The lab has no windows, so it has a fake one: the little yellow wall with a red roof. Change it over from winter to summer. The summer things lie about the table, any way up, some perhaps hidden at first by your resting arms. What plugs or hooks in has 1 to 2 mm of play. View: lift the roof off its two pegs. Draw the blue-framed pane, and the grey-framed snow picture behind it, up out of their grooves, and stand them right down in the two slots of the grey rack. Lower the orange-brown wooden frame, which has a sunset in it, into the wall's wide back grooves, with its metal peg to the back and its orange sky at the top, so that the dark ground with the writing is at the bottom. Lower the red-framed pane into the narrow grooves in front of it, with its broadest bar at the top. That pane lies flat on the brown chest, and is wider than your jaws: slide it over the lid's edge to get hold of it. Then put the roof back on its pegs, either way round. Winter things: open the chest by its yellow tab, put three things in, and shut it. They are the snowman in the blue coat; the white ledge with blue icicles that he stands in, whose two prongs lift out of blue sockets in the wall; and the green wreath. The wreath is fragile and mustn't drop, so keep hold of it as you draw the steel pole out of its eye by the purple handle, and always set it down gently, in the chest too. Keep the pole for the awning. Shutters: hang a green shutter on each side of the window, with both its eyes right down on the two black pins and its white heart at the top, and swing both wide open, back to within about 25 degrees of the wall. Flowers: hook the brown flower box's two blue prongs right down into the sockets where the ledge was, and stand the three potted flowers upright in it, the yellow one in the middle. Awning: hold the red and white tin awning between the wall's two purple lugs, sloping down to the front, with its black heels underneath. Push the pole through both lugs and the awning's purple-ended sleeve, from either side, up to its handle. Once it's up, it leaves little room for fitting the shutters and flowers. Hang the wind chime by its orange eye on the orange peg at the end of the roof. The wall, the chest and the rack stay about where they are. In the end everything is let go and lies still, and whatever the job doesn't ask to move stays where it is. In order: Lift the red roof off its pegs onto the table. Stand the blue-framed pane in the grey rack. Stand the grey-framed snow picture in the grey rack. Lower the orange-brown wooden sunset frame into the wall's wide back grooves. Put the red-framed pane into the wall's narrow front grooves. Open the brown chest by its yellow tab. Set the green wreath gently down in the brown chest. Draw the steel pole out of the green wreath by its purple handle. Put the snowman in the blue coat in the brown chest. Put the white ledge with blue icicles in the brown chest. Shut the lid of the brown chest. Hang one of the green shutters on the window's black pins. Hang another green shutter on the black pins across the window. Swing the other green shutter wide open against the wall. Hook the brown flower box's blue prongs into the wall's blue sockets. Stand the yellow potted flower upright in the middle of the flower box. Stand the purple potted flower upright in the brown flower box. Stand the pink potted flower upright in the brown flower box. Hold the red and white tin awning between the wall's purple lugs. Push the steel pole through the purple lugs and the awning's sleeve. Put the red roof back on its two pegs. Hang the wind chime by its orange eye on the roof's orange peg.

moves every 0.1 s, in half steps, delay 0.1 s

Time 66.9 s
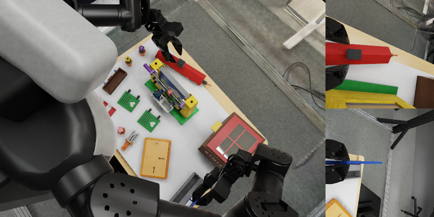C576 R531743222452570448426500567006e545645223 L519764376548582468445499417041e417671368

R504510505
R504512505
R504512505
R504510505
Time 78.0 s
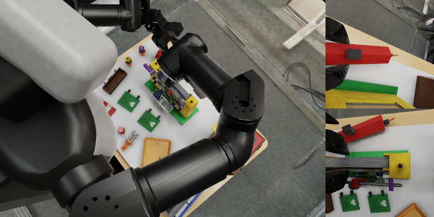C576 R512738339490599510425499434031e540627272 L519764376548582468445499417041e417671368

R500500500500500500469
R500500500500500500480
R500500500500500500480
R500500500500500500480
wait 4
R500492500
R501484498
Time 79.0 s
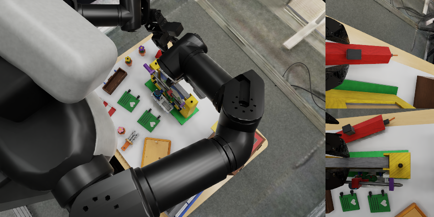C576 R512738339490599511425499434021e540626272 L519764376548582468445499417041e417671368

R501476498
R500474500
R500474500
R500472500
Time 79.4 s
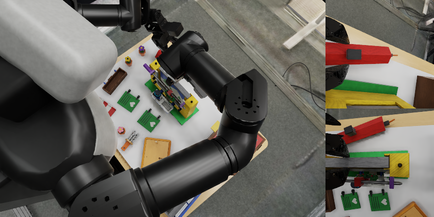C576 R512734339490599511425499434021e541625272 L519764376548582468445499417041e417671368

R500470500
R500466500e506494492
R500464500e507494490
R499468502
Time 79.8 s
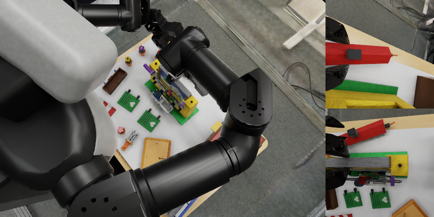C576 R512728339490599510425499434021e542622271 L519764376548582468445499417041e417671368

R499470502
R499466502
R499464502
R499464502
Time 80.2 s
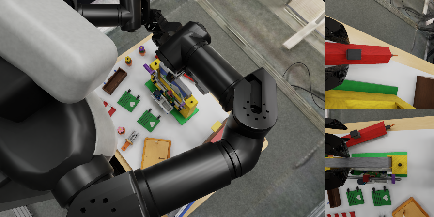C576 R512723338490599510425499434021e543620270 L519764376548582468445499417041e417671368

R499460502
R501456503
R501452503
R499450502
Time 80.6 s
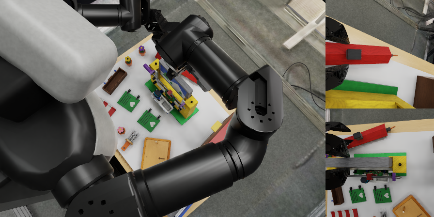C576 R512715338490599510425499434021e544616269 L519764376548582468445499417041e417671368

R499450504
R499450504
R501448503
R501446503e499450497
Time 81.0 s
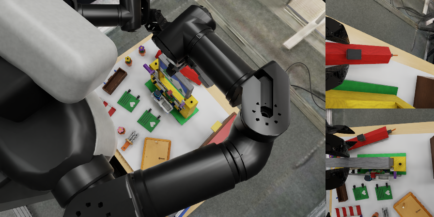C576 R512706338489599510425498434021e544610268 L519764376548582468445499417041e417671368

R507456490502506501490e504456486
R519466479502510497490
R523478455499516497490
R521482444503520499490
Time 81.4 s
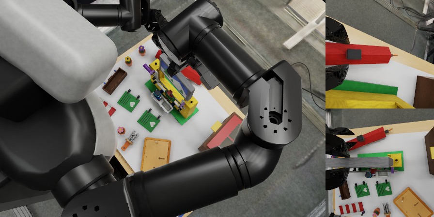C576 R514700332490599510420498440021e546605264 L519764376548582468445499417041e417671368

R519488446503520499490e519482446
R516492443500520500490e516470448
R527486438499522497490
R529486435501524498490
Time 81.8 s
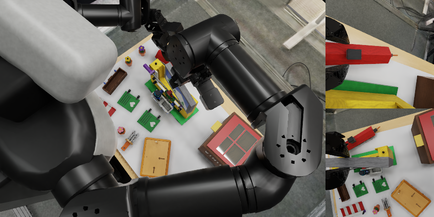C576 R517698319492599512411498454021e550603253 L519764376548582468445499417041e417671368

R517490461501514498490
R518490459501514498490
R522488445501520498490e506476437
R528488432498524499490e503478423
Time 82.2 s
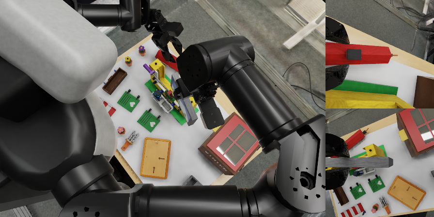C576 R520697309493599513406498466021e552602241 L519764376548582468445499417041e417671368

R519490457499514497490
R517490461501514498490
R518488445503520499490
R524490432501524498490
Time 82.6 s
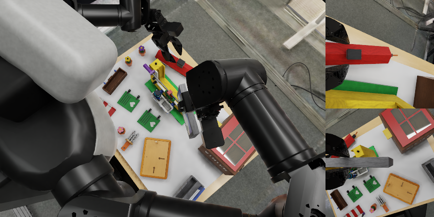C576 R524695297495599514402498479021e552600228 L519764376548582468445499417041e417671368

R513494458501516498490
R511496459501516498490
R513496441500520500490
R515498431500524500490
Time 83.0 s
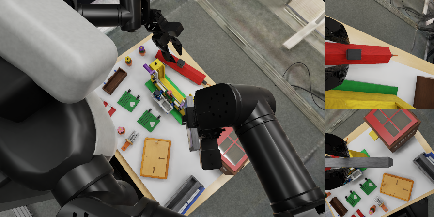C576 R526695286497599514400498493021e550601214 L519764376548582468445499417041e417671368

R511498459501514498490
R504502457501514498490
R506506441501520498490
R503510430500524500490
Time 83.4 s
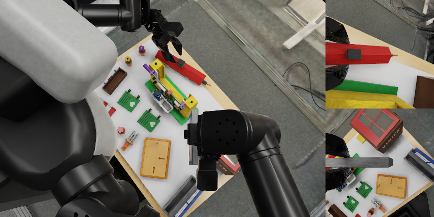C576 R527696274500599514400499506021e546604200 L519764376548582468445499417041e417671368

R504504457500516500490
R500508457500514500490
R500512442501520498490
R495518432500524500490
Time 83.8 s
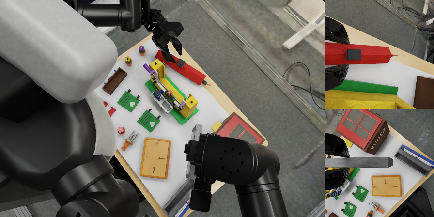C576 R528698263502599514402499520021e538609187 L519764376548582468445499417041e417671368

R496512459500514500490
R493516457500514500490
R493520442500518500490
R487524429499522502490
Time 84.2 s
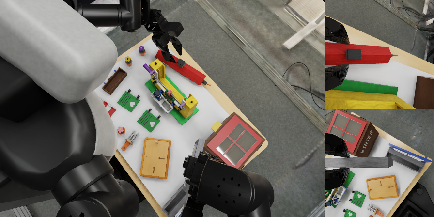C576 R527701252504599514405499533021e527614175 L519764376548582468445499417041e417671368

R493516457500514500490
R493516457500514500490e444502465
R491520441500520500490e422502458
R487524429499524502490
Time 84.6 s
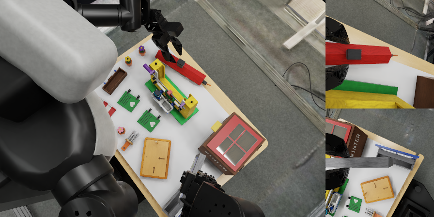C576 R526705241506599513411499545021e512618166 L519764376548582468445499417041e417671368

R491514456499514502490
R492514458500514500490
R492520444500520500490
R491524434500524500490e405494477
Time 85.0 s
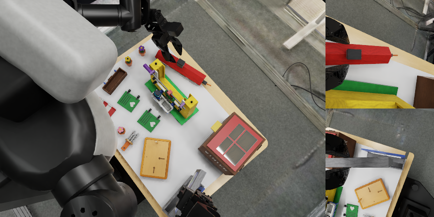C576 R524709230507599512417499556021e497620160 L519764376548582468445499417041e417671368

R497512462501514498490e446480488
R490512457497512501490
R490518450500518500490
R479518469500514500490
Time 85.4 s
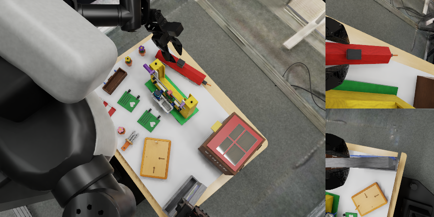C576 R523713220509599511425499566021e484618157 L519764376548582468445499417041e417671368

R472512506500508500490e488472497
R476514522e518470498
R470520516
R487542520
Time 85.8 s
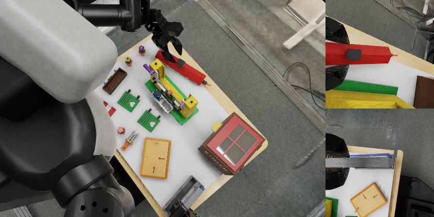C576 R519716222510599510427500569021e482617157 L519764376548582468445499417041e417671368

R501562517
R508564510
R506554509
R506546509e543502507
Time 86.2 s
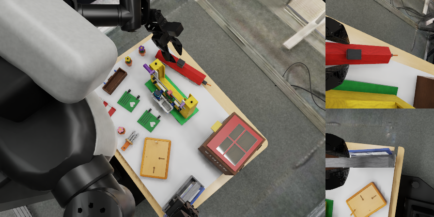C576 R519728225509599510427500568021e489620158 L519764376548582468445499417041e417671368

R504530508e536496507
R498526499
R500524500
R503520502
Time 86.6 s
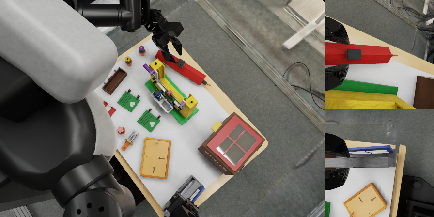C576 R520734226509599510427499568021e495620159 L519764376548582468445499417041e417671368

R507516504
R507514504
R507514504
R508514503
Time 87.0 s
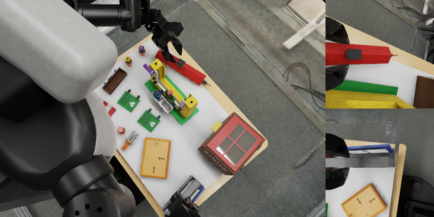C576 R520737226509599510427499568021e497621160 L519764376548582468445499417041e417671368

R508514503
R507508504
R505502503
R505500503
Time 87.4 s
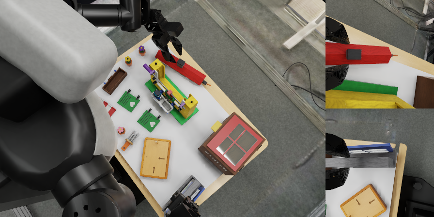C576 R520739226508599510427499568021e499622161 L519764376548582468445499417041e417671368

R506498502
R506498502
R506500502
R503500502
R503500502
R506500502
R506498502
R505498503
R505500503
R503500502
R506498502
R506498502
R506498502
R503500502
R503500502
R503500502
R506498502
R506498502
R506498502
R503500502
R503500502
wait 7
R502504501501500503490
R503510502
R501508503501500503490
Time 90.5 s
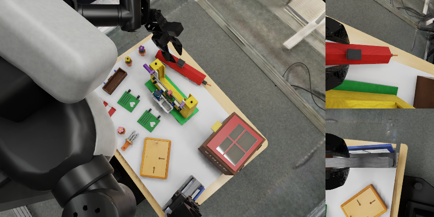C576 R522740227508599511427499568021e500622161 L519764376548582468445499417041e417671368

R496506502
R497506501
R497506501
R499506502
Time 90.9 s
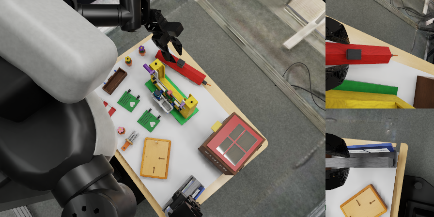C576 R521741227507599511427498568021e501623162 L519764376548582468445499417041e417671368

R499504502
R500504500
R498504499
R497504501
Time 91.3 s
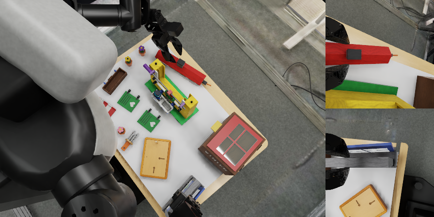C576 R521742227507599511427498568021e502623162 L519764376548582468445499417041e417671368

R497504501
R500504500
R500504500
R499504502
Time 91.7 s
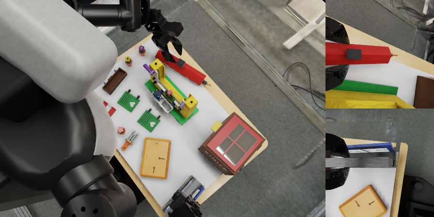C576 R521743227507599511427498568021e503623162 L519764376548582468445499417041e417671368

R499508502e516498506
R499512502e520498506
R495514497
R492514494
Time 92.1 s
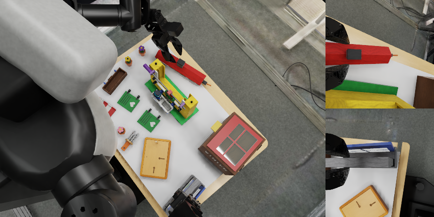C576 R522745228508599511427498568021e505623163 L519764376548582468445499417041e417671368

R493514496
R497512501
R497512501
R497514501
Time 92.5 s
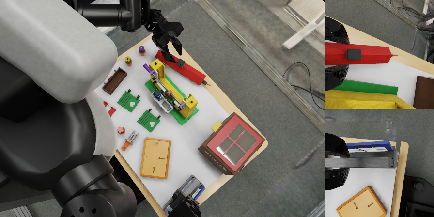C576 R521747227507599511427498568021e507623164 L519764376548582468445499417041e417671368

R497514501
R497512501
R498512499
R498512499
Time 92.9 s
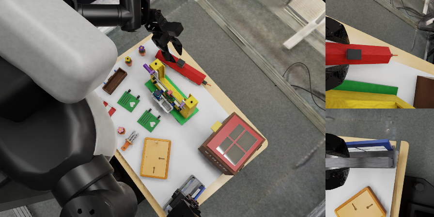C576 R521750227507599511427498568021e510623165 L519764376548582468445499417041e417671368

R497514501e524496511
R497514501e529494514
R492514494
R490512493
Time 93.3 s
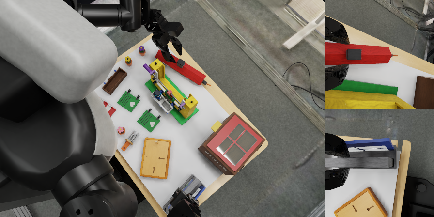C576 R522752228508599511427498568021e514623167 L519764376548582468445499417041e417671368

R493510496
R498508499
R496508499e526492515
R496504499e523492513
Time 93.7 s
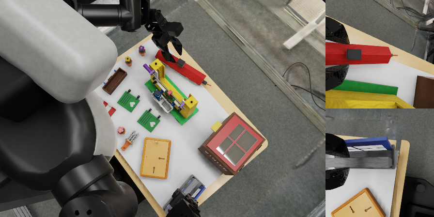C576 R522754228508599512427498568021e516623168 L519764376548582468445499417041e417671368

R490504493
R493502496
R494502494
R494502494
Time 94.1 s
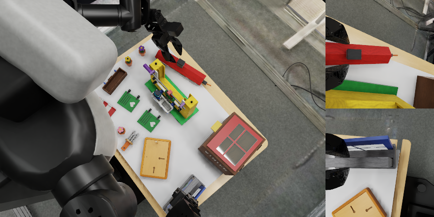C576 R522754228508599511427498568021e518622169 L519764376548582468445499417041e417671368

R493502496
R493500496
R493500496
R495502497
R494502498
R495500497
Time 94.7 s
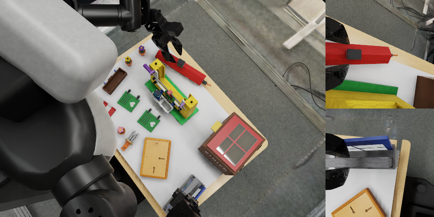C576 R522754228508599511427498568021e518622169 L519764376548582468445499417041e417671368

R495500497
R497500498
R494502498
R494502498
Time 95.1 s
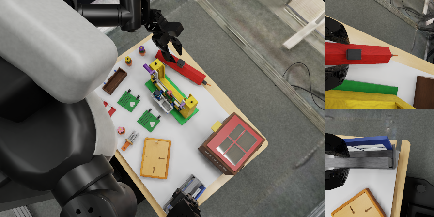C576 R522754228508599511427498568021e518622169 L519764376548582468445499417041e417671368

R493500496
R497500498
R496500499
R494500498
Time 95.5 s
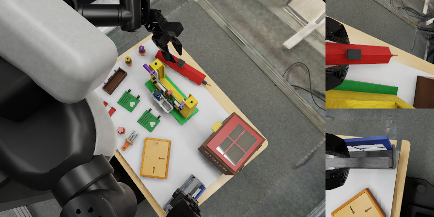C576 R522754227508599511427498568021e518622169 L519764376548582468445499417041e417671368

R494500498
R494500498
R494500498
R494500498
R494500498
R494500498
R497502498
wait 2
R498500499499498502514
R498500499499498502507
R498500499500500500505
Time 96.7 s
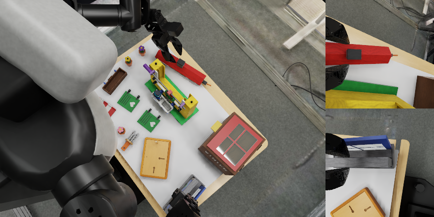C576 R521754227507599511426498568027e518622169 L519764376548582468445499417041e417671368

R501500498
R501500498
R500500500
hold
